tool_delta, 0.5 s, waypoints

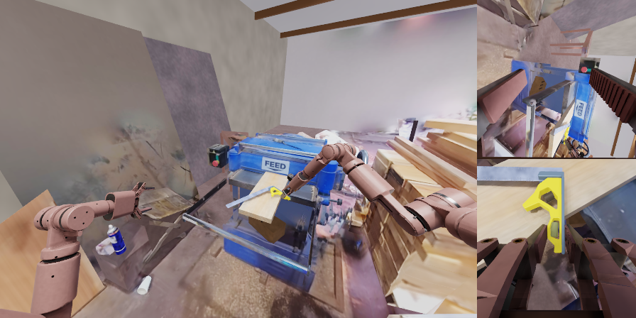R 229 473 669, -24 85 47, 85 -6 53, 24. L -385 431 590, 20 46 86, 10 -89 45, 80. Base. Camera 1366, 0 39 92, 100 1 0

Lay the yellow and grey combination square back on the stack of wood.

R505501493500500500476 L500500500500500500501 B500500500
